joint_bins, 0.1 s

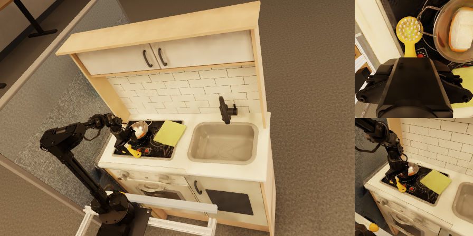R joints 17 7 34 0 47 -53, 256 73 58, 2 -1 -100, 93 -36 2, 46. Camera -202 -499 766, 59 41 -70, 26 -91 -31

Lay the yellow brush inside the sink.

129 128 127 126 128 128 208
